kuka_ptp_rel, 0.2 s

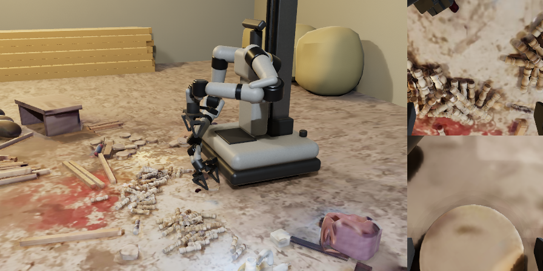R joints -3 14 -49 -77 -35 -7 -64, 250 126 20, -39 58 -71, 84 54 -2, 89. L joints -29 65 -27 -125 -25 -53 -91, 364 189 323, 3 2 -100, -2 100 2, 90. Camera 833 1718 890, -30 -89 -34, -95 32 0

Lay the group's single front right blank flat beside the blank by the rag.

R: PTP_REL {A1 0.07, A2 0.07, A3 -0.05, A4 -0.02, A5 -0.06, A6 -0.05, A7 0.08}
R: GRIP(89.8)
L: GRIP(89.4)
